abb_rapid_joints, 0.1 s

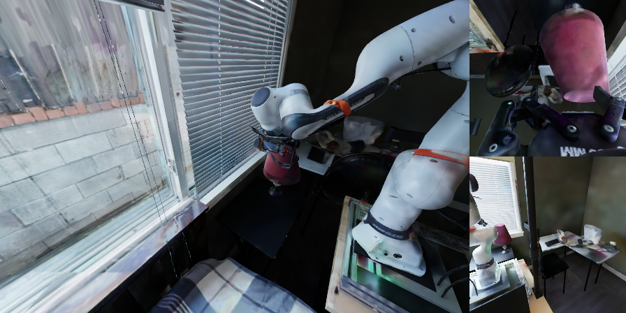R joints -2 -9 17 -131 -36 100 123, 43 433 419, 66 -13 -74, 13 99 -6, 85. Camera -662 238 777, 70 48 -52, 57 -82 2
MoveAbsJ [-2.4,-9.1,16.9,-130.6,-36.3,99.6,123.1], vmax, fine, tool0;
g_MoveTo 84.8;

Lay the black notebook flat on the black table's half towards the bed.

MoveAbsJ [-3.2,-23.2,10.1,-135.9,-32.0,103.6,108.2], vmax, fine, tool0;
g_MoveTo 84.7;
